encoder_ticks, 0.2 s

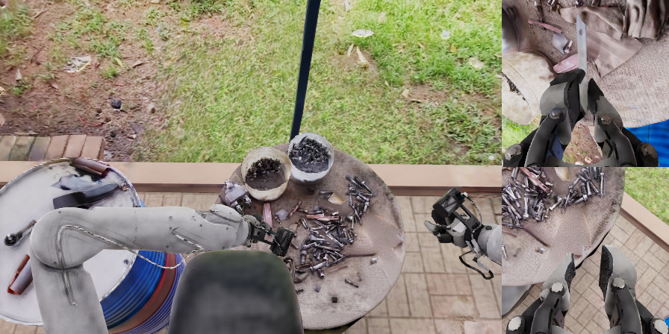R joints 98 -38 -126 -91 -1 -50 -6, 399 -492 192, 54 45 -71, 64 -77 0, 27. L joints 144 72 -147 -109 22 -13 -31, 388 -46 114, 27 -40 -87, -83 36 -43, 2. Camera 64 -34 1136, 46 2 -89, 2 -100 -1
3161,1614,610,1014,2039,1474,1981,27,3685,2866,379,805,2298,1901,1698,2

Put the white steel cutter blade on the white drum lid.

3161,1614,610,1014,2039,1474,1981,28,3636,2743,419,678,2272,1962,1647,0
